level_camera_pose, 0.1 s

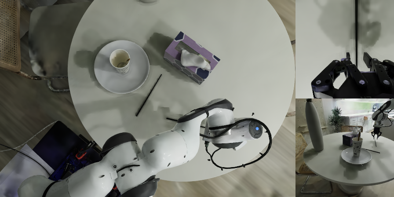R 294 1294 62, -27 96 5, 25 2 97, 40. Camera 1321, 0 99 16, 100 0 0
R574823266473596505525502597040

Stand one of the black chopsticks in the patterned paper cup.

R573825267475597506524500597040
